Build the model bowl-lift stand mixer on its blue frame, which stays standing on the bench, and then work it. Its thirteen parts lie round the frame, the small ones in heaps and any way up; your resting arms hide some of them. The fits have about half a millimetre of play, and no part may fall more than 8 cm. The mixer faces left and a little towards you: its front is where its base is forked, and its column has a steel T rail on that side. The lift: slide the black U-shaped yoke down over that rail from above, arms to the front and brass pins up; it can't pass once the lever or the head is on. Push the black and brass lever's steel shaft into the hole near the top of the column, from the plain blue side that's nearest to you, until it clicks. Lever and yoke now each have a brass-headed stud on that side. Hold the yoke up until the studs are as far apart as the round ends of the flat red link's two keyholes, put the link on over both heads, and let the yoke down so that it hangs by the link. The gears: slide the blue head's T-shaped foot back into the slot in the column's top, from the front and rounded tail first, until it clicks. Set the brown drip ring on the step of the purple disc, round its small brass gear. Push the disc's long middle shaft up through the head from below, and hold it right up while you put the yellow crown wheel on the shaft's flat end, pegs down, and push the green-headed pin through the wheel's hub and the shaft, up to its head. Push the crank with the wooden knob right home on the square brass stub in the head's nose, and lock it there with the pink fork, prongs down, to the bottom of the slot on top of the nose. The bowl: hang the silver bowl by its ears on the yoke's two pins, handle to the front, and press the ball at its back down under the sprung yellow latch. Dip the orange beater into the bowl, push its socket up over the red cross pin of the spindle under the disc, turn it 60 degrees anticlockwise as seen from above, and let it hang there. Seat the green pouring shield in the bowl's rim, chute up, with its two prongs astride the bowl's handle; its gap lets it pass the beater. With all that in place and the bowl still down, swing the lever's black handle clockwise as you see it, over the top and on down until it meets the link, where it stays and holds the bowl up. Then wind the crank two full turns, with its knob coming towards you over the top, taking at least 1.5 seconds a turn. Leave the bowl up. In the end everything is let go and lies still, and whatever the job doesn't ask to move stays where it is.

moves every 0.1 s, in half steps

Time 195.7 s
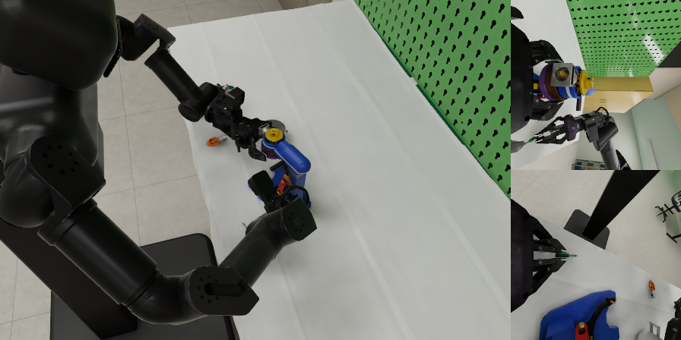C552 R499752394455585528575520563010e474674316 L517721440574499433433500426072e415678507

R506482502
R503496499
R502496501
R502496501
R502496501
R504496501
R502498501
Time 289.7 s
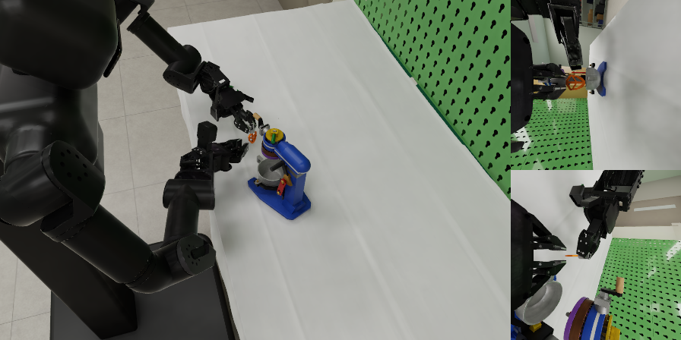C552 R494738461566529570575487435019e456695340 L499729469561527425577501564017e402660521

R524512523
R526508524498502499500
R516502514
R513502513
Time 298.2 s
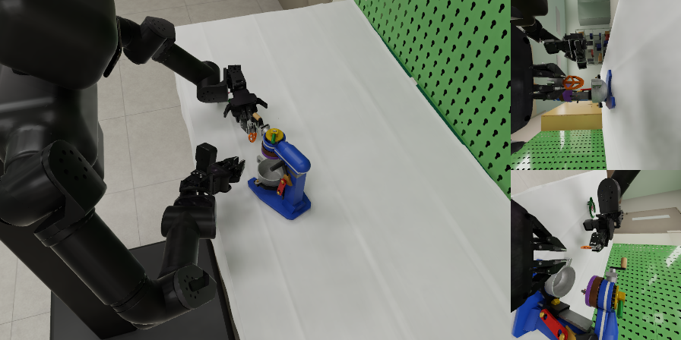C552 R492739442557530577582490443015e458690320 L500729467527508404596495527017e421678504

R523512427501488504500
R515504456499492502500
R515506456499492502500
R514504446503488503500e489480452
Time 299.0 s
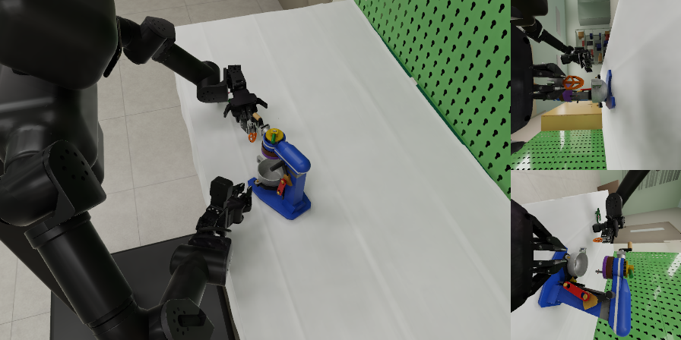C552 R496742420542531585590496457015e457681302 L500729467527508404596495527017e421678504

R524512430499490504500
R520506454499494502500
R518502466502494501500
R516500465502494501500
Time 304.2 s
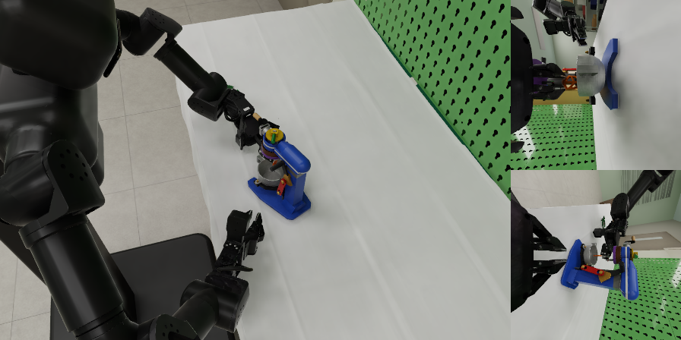C552 R502745402530532590595500468015e456674294 L518734444558519421581499559017e421674507

L505526491
L503514492
L505506491
L508504490
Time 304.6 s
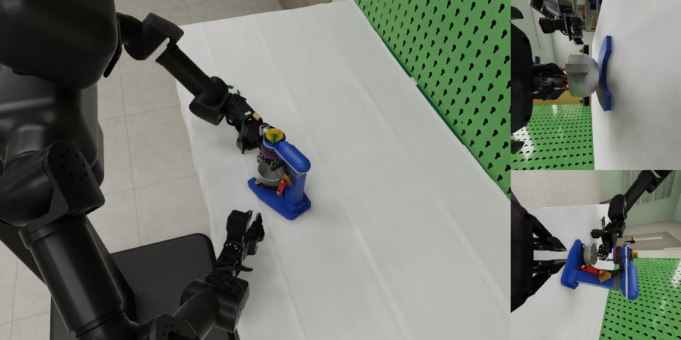C552 R502745402530532590595500468015e456674294 L519737443558519421581500559017e422676505

L508504490
L508502490
L510502489
L510500489
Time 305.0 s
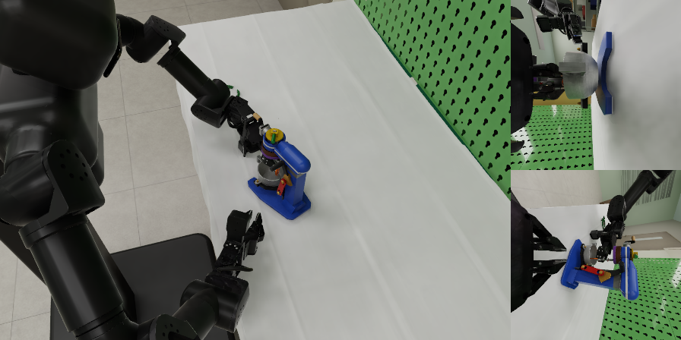C552 R502745402530532590595500468015e456674294 L520737440557519420581500559017e424676503

L508498494
L504498499
hold
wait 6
L502502501499498502490
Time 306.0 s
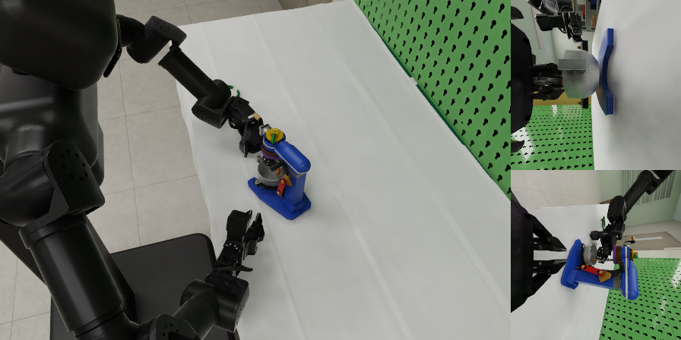C552 R502745402530532590595500468015e456674294 L521737440558519421581500559017e424677503

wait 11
L502500501
L501500503
L499498502
L500494500
L500490500
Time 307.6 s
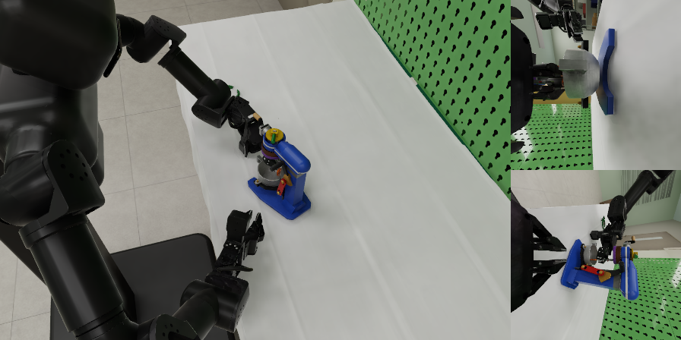C552 R502745402530532590595500468015e456674294 L521737440558519421580501559017e424676503

L502486501
L501486503
L500490500
hold
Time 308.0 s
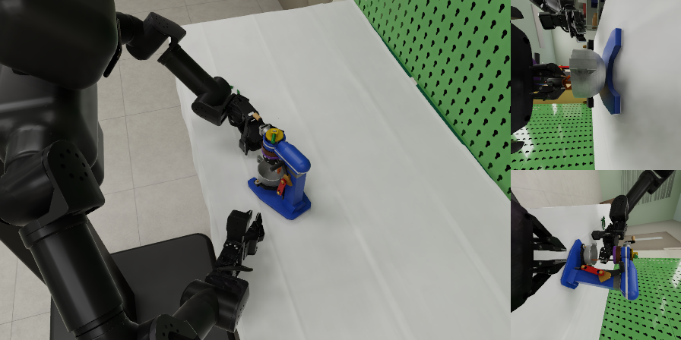C552 R502745402530532590595500468015e456674294 L521735440558519421580501560017e424675504

hold
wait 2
L500496500
L500490500
L499486502
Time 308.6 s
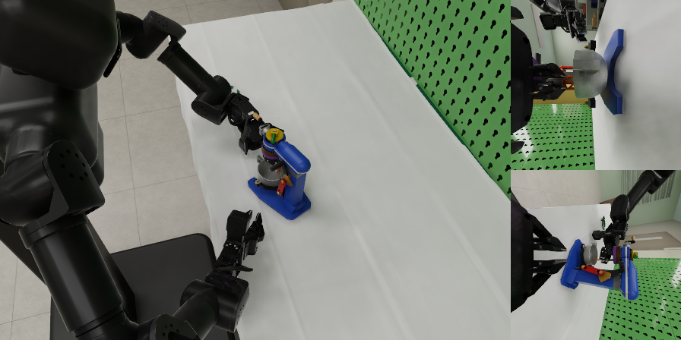C552 R502745402530532590595500468015e456674294 L521734440558520421580501559017e424674505

L501486503
L502486501
L502484501
L502490501
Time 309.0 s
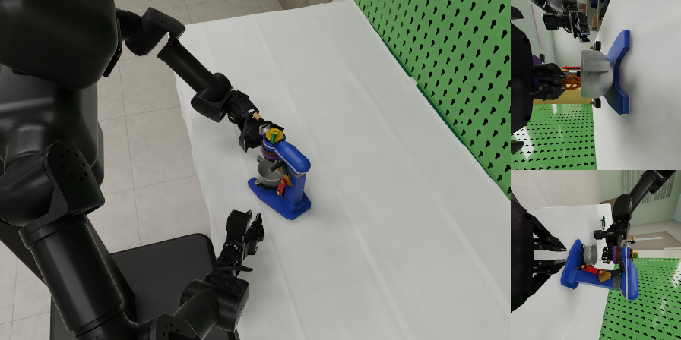C552 R502745402530532590595500468015e456674294 L521731440558520421581501559017e423673507

L502496501
hold
hold
L502498501501490498490
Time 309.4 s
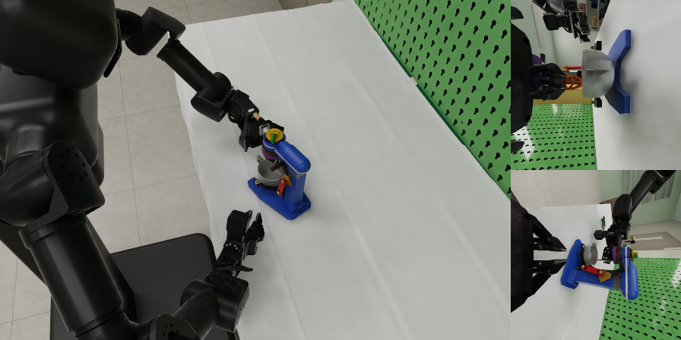C552 R502745402530532590595500468015e456674294 L521731440559520422580500560017e423673507

L502498501500478500490
L500500500499474502490
L500498500500474500490
L500498500498476499490
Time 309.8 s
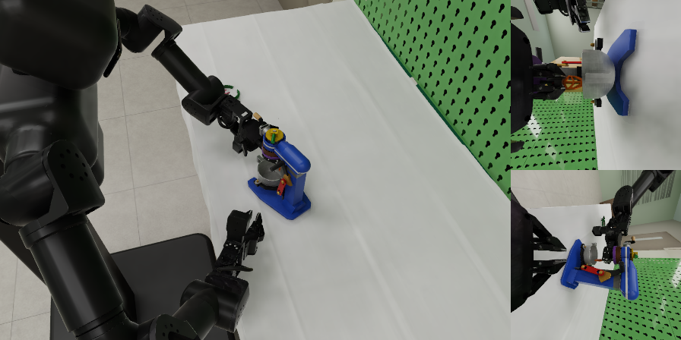C552 R502745402530532590595500468015e456674294 L522731440573520434567500574017e419672509

L498500499498476499490
L499500497500474500490
L499500497499474502490
L498498499497476501490
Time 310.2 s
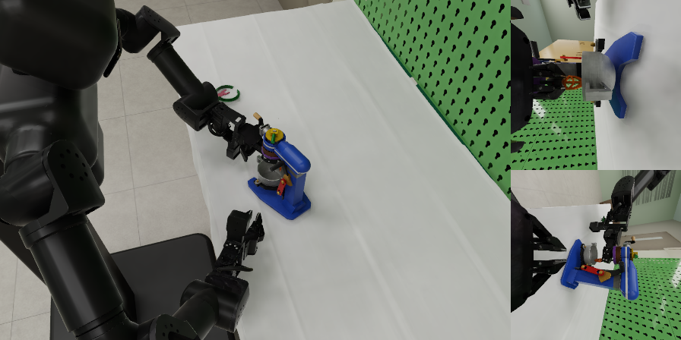C552 R502745402530532590595500468015e456674294 L522731440584520449552500586017e417673509

L498498499498476499490
L499500497500476500490
L499500496499476502490
L499500496497476501490
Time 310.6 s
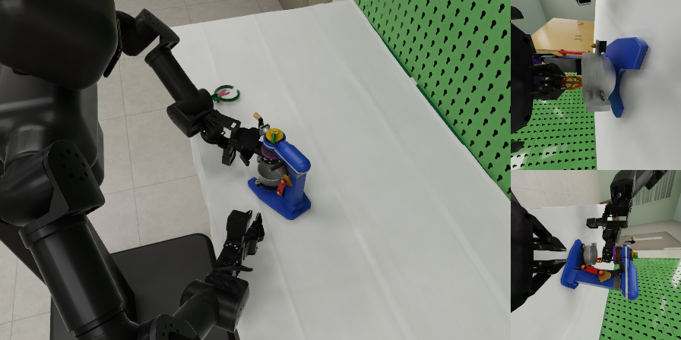C552 R502745402530532590595500468015e456674294 L522731441592520466535500594017e416675508

L499498496498476499490
L498498495498476499490
L498500495498476499490
L498500495497476501490
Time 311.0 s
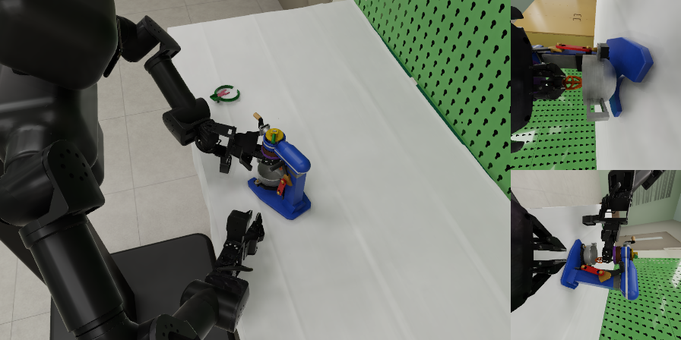C552 R502745402530532590595500468015e456674294 L522731442597520484516500599017e417679505

L498500495499476502490
L499500496500476500490
L499500496498476499490
L499500496498476499490
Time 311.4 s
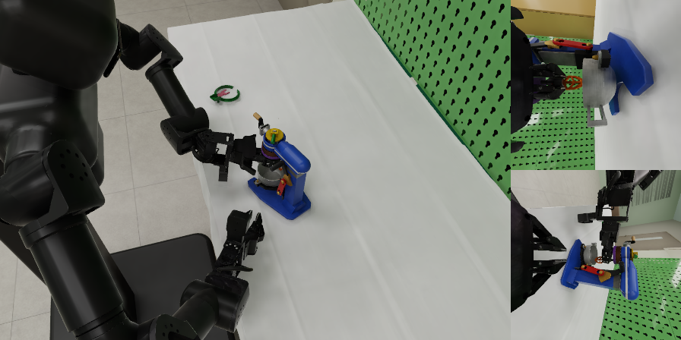C552 R502745402530532590595500468015e456674294 L522731442598520502498500600017e419682501

L499500496498476499490
L501502498497476501490
L501502498499476502490
L501500498500474500490
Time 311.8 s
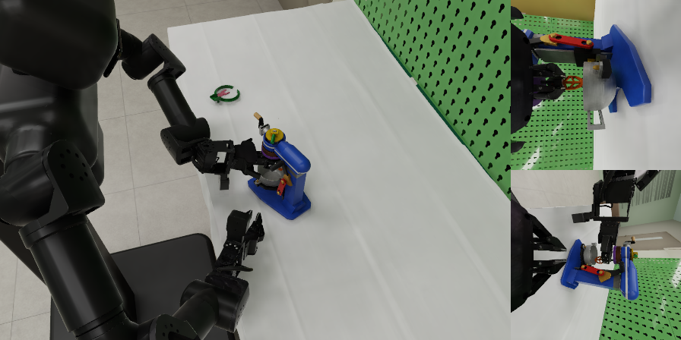C552 R502745402530532590595500468015e456674294 L522730442596521520480500598017e421687494

L500500500500474500490e504528459
L500502500500474500490e504526459
L500502500498474499490
L500504500498488499490
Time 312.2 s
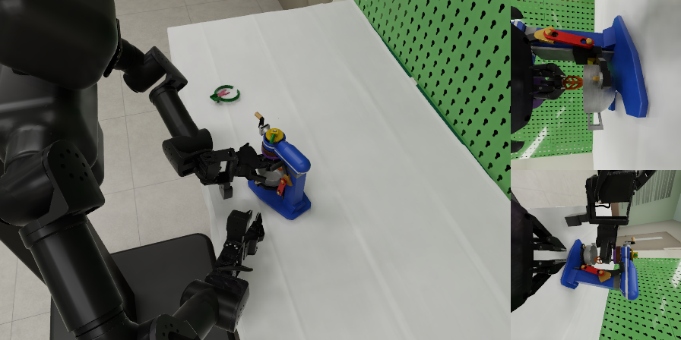C552 R502745402530532590595500468015e456674294 L522730442591520536463500593017e422691487

L500506500
L499508502500506500490
L500508500500510500490
L499508502500508500490
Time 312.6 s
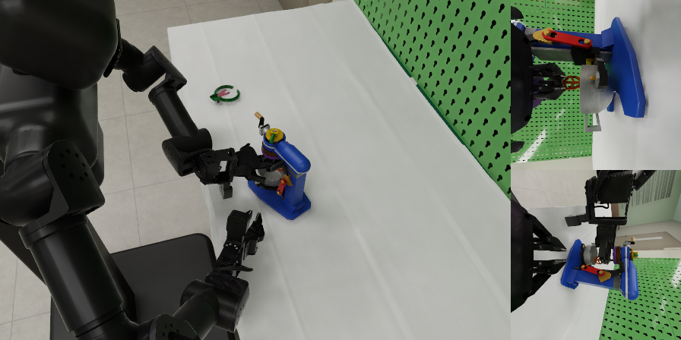C552 R502745402530532590595500468015e456674294 L522731442593520532467501594017e422691488

L499504502
hold
hold
hold
hold
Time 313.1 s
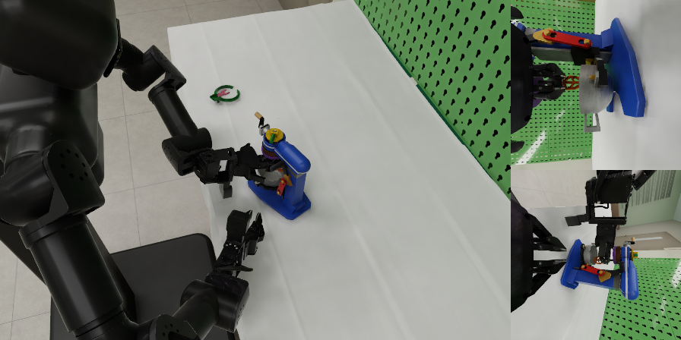C552 R502745402530532590595500468015e456674294 L522732442593520531468501595017e421691488

L500502500502502501515
L500502500502502501515
L500500500500500500512
hold
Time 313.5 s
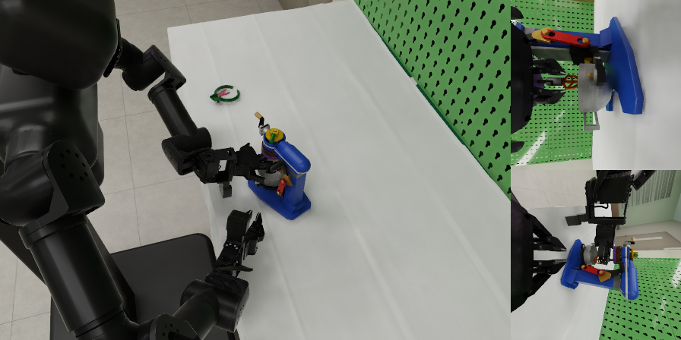C552 R502745402530532590595500468015e456674294 L522732442593520531468501595030e421690489

hold
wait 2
L481496494
L464492488
L470500490
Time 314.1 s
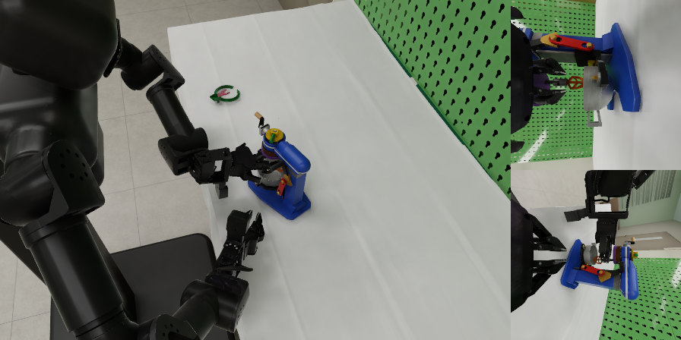C552 R502745402530532590595500468015e456674294 L518731440593520531468501595031e420691489

L474500491
L473498493
L472500490
L475500493
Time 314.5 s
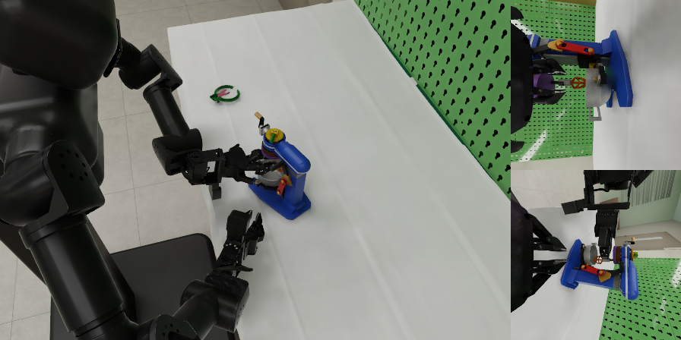C552 R502745402530532590595500468015e456674294 L514730439593520531468501595031e418691490

L481500494
L483500494
L482500496
L482500496
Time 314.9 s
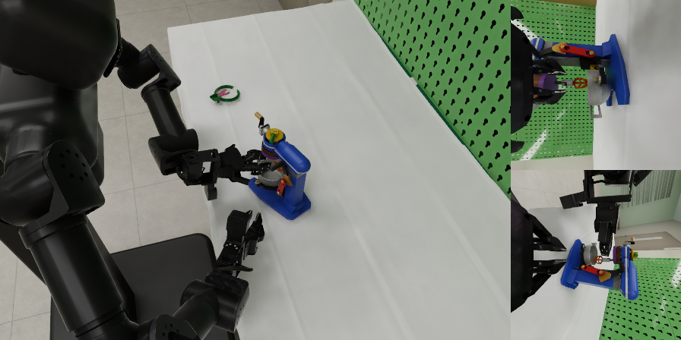C552 R502745402530532590595500468015e456674294 L511729438593520531468501595031e417691491

L482502496
L489502496
L494504498
L496502501
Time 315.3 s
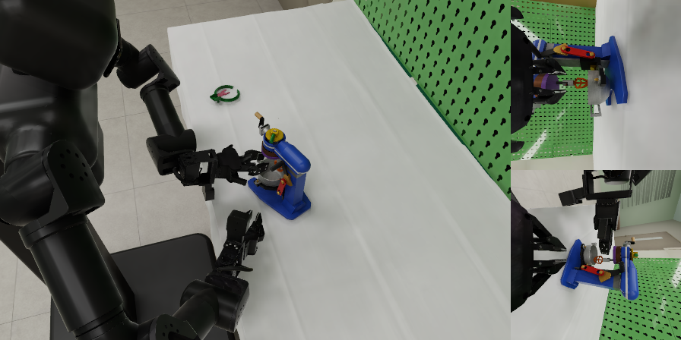C552 R502745402530532590595500468015e456674294 L509729438593520531468501595031e417691491

L496502501
L496502499
L496502499
L498502499
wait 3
L485506526499498504513
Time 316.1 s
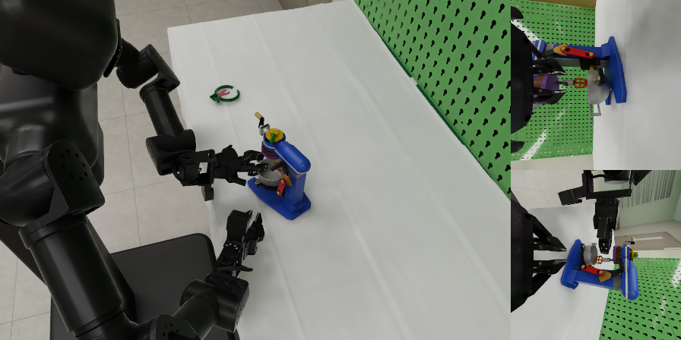C552 R502745402530532590595500468015e456674294 L509729438593521531468501595033e416691492

L471512553496494507513
L465516566496490507509
L477508541499494504500
L477508541498494506500
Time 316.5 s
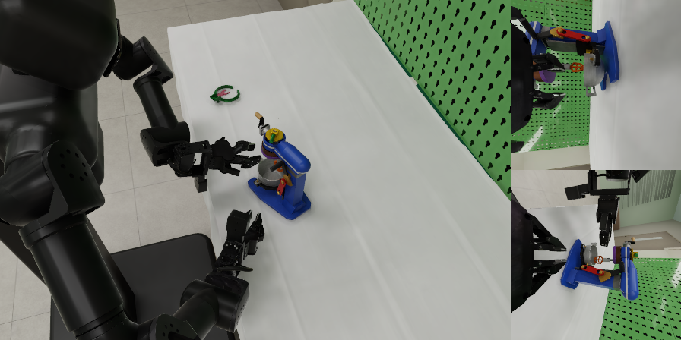C552 R502745402530532590595500468015e456674294 L503732448590525535464501593043e411688498

L469510553496492507500
L465514566496490507500
L477510543497494503500
L477508541497494503500
